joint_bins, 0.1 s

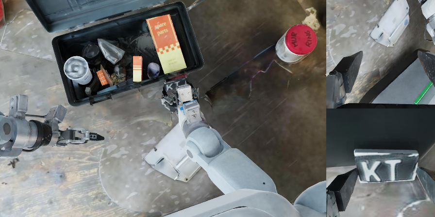R joints -77 84 8 78 18 -8 21, 418 -126 30, 75 -1 -66, -6 -100 -4, 76. L joints -35 -42 125 -93 -122 30 28, 311 157 230, -24 -63 -74, -19 -72 67, 72. Camera 156 9 1358, 15 -5 -99, -34 -94 0

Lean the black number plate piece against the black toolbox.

131 122 121 128 138 130 133 152 128 128 128 128 128 128 128 182
